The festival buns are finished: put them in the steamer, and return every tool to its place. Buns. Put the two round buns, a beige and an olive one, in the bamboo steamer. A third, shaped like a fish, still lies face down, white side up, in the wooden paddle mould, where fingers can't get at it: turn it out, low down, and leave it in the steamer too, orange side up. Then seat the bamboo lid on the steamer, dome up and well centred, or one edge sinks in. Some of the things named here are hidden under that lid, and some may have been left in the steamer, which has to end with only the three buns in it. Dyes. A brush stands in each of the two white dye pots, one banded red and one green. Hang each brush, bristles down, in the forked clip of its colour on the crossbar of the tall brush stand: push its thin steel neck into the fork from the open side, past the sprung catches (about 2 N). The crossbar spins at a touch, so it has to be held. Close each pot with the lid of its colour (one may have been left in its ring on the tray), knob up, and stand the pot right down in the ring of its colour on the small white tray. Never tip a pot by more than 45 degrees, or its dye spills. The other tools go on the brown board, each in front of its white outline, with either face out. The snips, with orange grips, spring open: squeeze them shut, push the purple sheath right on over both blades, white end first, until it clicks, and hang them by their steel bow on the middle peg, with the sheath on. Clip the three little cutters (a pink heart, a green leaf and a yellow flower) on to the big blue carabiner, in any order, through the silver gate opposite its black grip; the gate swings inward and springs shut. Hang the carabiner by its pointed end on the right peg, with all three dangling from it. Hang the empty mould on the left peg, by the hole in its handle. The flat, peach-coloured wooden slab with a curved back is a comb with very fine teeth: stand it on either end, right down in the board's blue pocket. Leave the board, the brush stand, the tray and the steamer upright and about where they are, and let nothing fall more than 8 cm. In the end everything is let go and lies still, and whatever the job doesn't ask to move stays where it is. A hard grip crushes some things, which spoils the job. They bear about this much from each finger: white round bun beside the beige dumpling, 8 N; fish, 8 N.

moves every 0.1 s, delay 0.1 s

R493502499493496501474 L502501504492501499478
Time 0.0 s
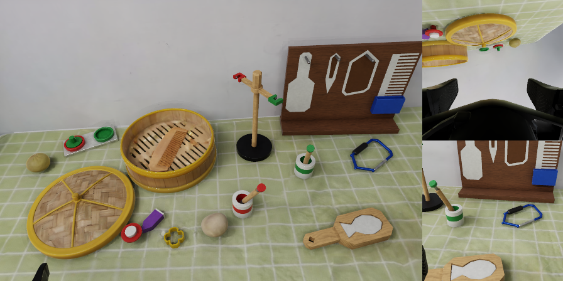C544 R574590296492521597600498509100 L423595293486533593401486490100

R485505498487492502474 L505501508484502499478
R480506497482489503487 L508500515479504498488
R479506496480489502500 L511500519477505498500
R480506495479490501500 L515501524476506498500
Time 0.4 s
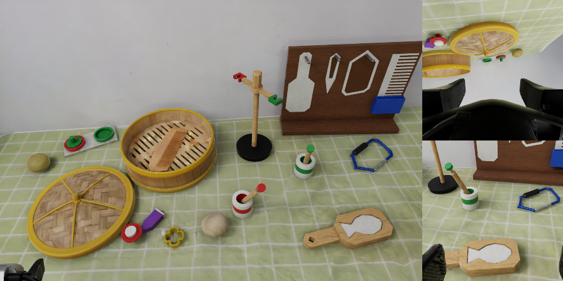C544 R570591295483534592599502517075 L425596296488548587401485495078

R482505495478491499500 L517502528475506498500
R484504495479492497500 L518502533477506499500
R485504494480493496500 L519502536478506500500
R488503495485495497500 L516502530483505500500
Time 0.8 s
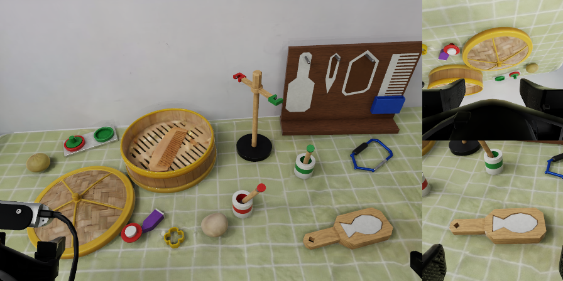C544 R564593293475555580596506526075 L430596305495570571401487506078

R489502496487496496500 L517502530486505499500
R491501497487497495500 L519503532486505499500
R492500498487498493500 L522503537486505499500
R495499499491500494500 L517503527490503499500
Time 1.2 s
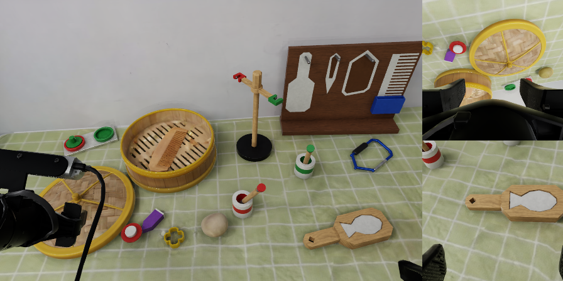C544 R560594291472568567595508531075 L435596316498581559402488514078

R496498500492500493500 L517503527491503499500
R495498501492500491500 L518502530491503499500
R493497500490499489500 L522502536491504499500
R495497501492500492500 L518502527493503500500
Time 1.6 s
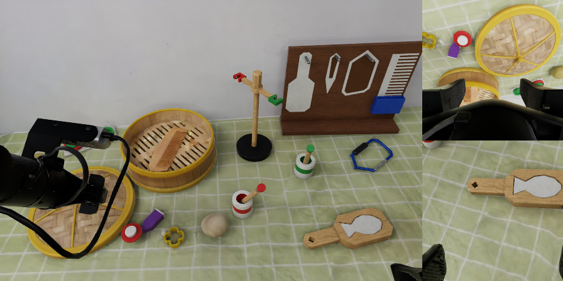C544 R558594290477577559595505531075 L440597327500586550402490518078

R499498501496500495500 L518503527493503499500
L519504530493502499500
L521504536493503499500
L517504526495502499500
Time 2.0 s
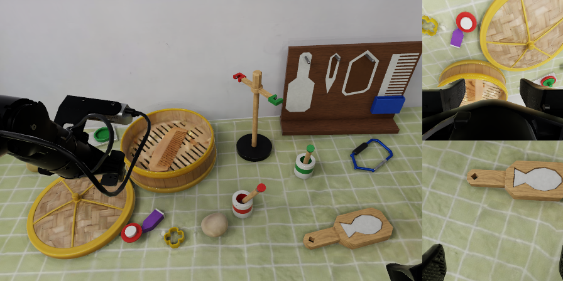C544 R557594290480581555595502531075 L445597338502590544403492521078

L518506526495502499500
L519509529495502499500
L522511535494503499500
L518509525495502499500
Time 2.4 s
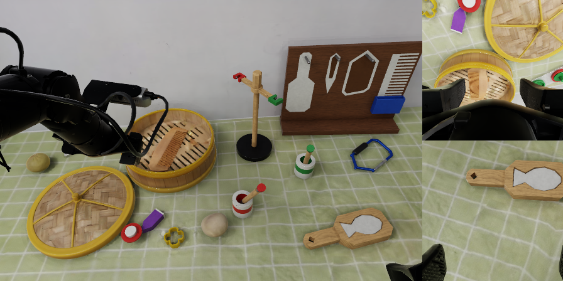C544 R557594290481581555595502531075 L450599348503591541403493523078

L518512524494502499500
L519515527494502499500
L521518532494503498500
L517515523495502499500
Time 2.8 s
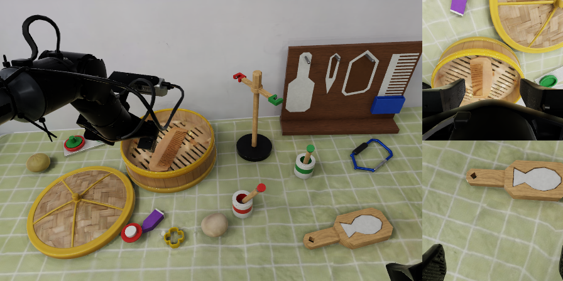C544 R557593290481581555595501531075 L455603358504593536403495525078

L517516521495502499500
L517516521496502499500
L517517522496502498500
L515516519496502498500
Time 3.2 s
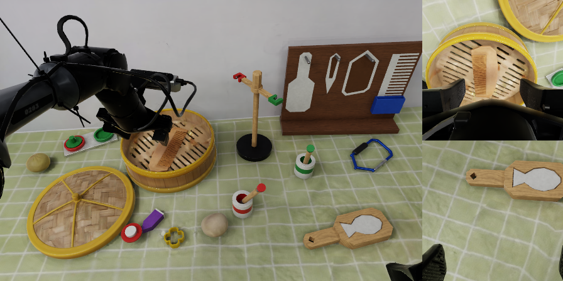C544 R557593290481581555595501531075 L460608367506594533404496527078

L512512513497502499500
L511509510
L511508508
L510507507
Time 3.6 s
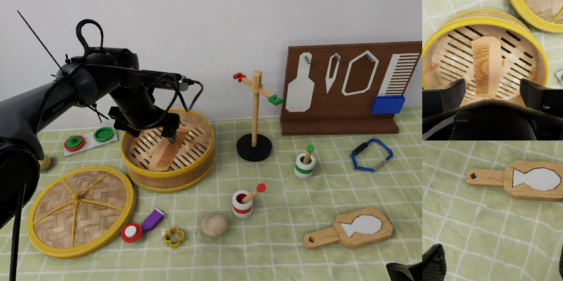C544 R557593290481581555595501531075 L462612373507595531404498528078

L508506506
L507506505498501499500
L507505505
L508506504
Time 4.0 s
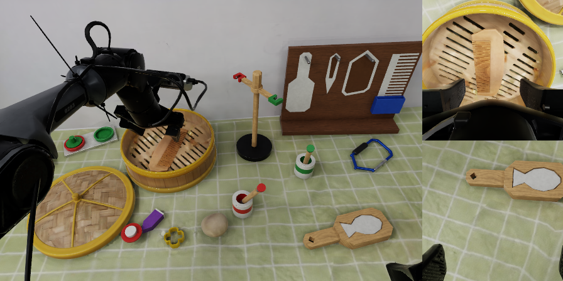C544 R557593290481581555595501531075 L464614375507595531404498529078

L507505503
L506503500
L505502499
L505501498
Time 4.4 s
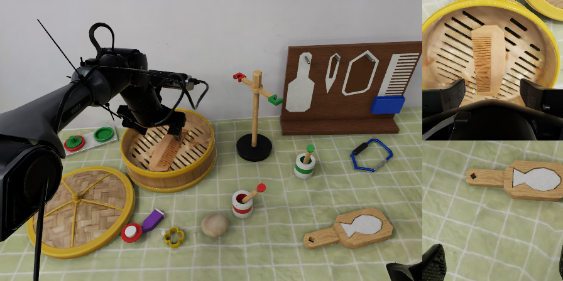C544 R557593290481581555595501531075 L465615377507595530404498529078

L505501498
L505501498
L504501498
L503501499
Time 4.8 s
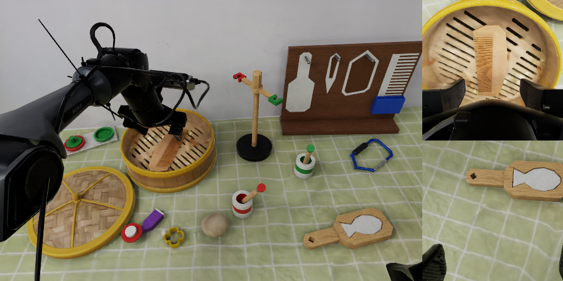C544 R557593290481581555595501531075 L465615377508595529404499529078

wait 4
L500503500
L500506500
L500507501
L500510501
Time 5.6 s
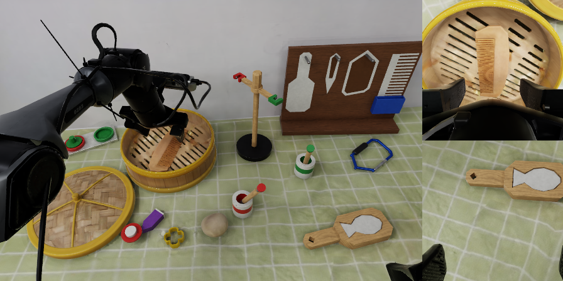C544 R557593290481581555595501531075 L466615376508595529404499529078

L500511502
L500510502
L500511502
L500511502501501499500
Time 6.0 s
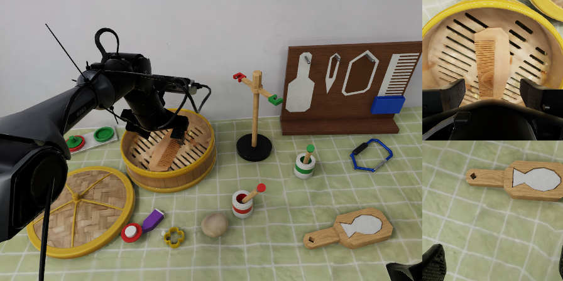C544 R557593290481581555595501531075 L466618376508596528404499529078

L500510502
L499511502
L499511502
L499510502
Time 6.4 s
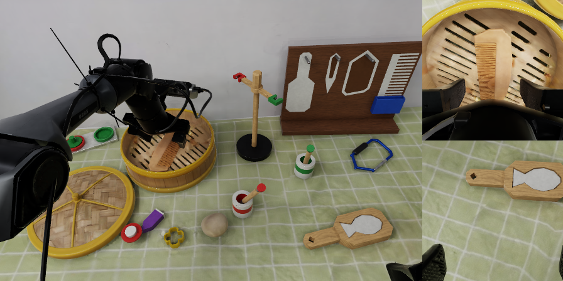C544 R557593290481581555595501531075 L466620376509596528405500530078

L499510501
L499510501
L499509501
L499508501
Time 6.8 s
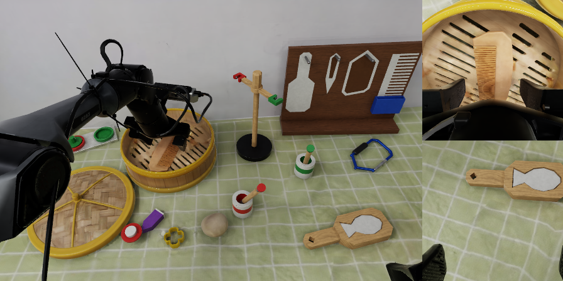C544 R557593290481581555595501531075 L466623376509596528405500530078

L499508501
L499508501
L498508502
L498507502
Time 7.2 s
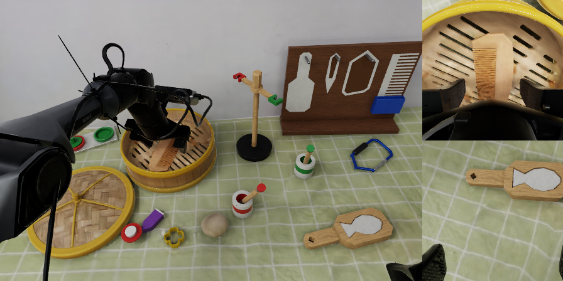C544 R557593290481581555595501531075 L466625376509595528405500530078

L499507501
L499507501
L499507501
L499507501
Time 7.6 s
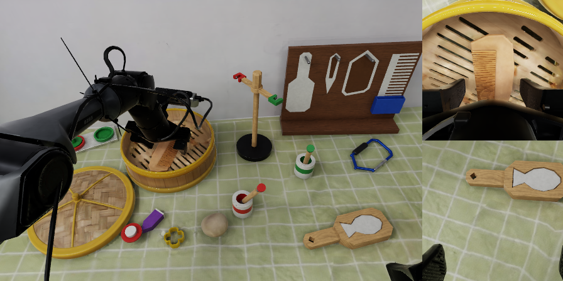C544 R557593290481581555595501531075 L466626377509595528405500530078

L499507501
L498507501500500500492
L498506500500500501492
L498506500500500501485
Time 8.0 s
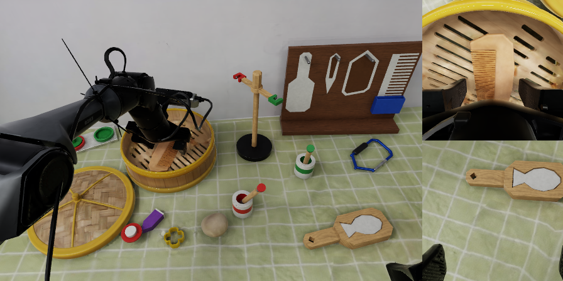C544 R557593290481581555595501531075 L466626377509595529405500530073

L498506499500500500485
L498506499500500500485
L499506499499500501485
L499506498499500501485
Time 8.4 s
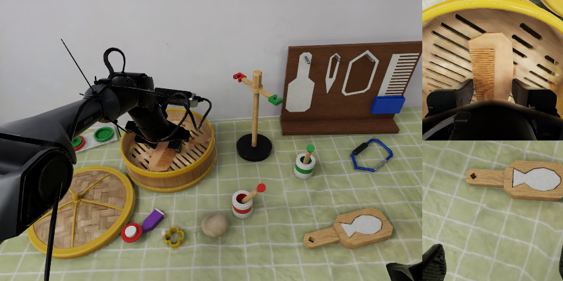C544 R557593290481581555595501531075 L466626378509595530405500530054

L500505498499500500485
L500505498499500501492
L500500500500500500492
L500500500500500500492
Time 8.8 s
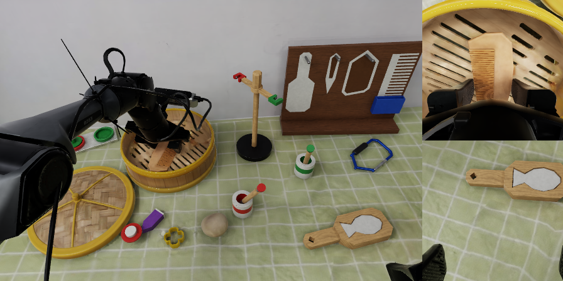C544 R557593290481581555595501531075 L466626378509595530405499530054

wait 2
L500486500
L500470499
L500453495
L502437492500500500490
L504444480500499501490
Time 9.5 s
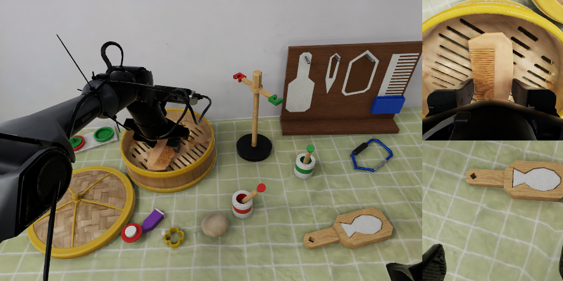C544 R557593290481581555595501531075 L466622376508596526405500531054

L506458469499498501490
L506475460497497502490
L503484469498498502490
L504486469499498502490
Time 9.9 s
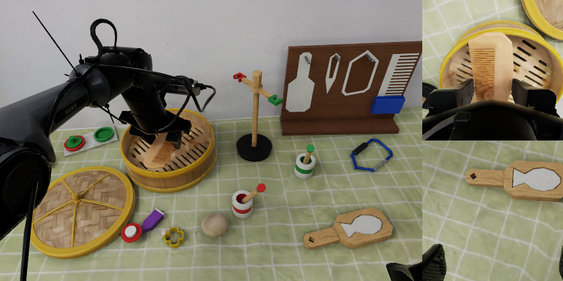C544 R557593290481581555595501531075 L468613367507597524405500530054

L506485466500498502490
L508484462
L507484474503499501490
L509485476504499500490
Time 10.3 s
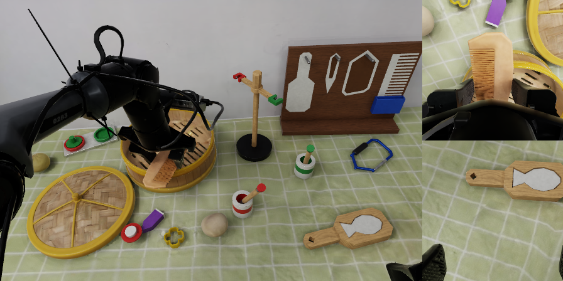C544 R557593290481581555595501531075 L470613354504598518404499529054

L512485473505499500490
L515486467505499500490
L513486476505499500490
L515486478506500499490
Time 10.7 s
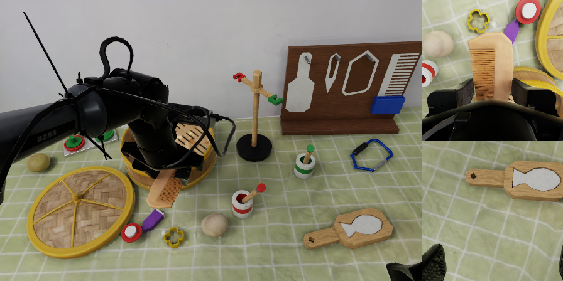C544 R557593290481581555595501531075 L474612341502598518404497529054

L517486475507500499490
L521486470507501498490
L517486478506501498490
L518487479507501497490
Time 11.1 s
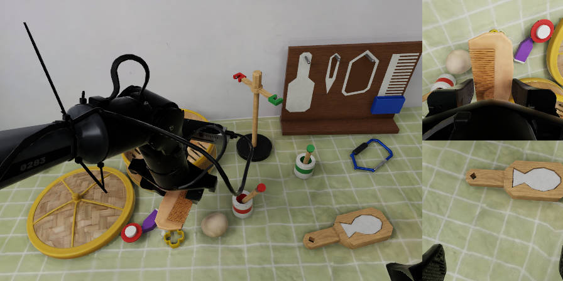C544 R557593290481581555595501531075 L480611331502598520405496530054

L520487476508502496490
L523488471508503496490
L518487479507502496490
L520489480506502496490
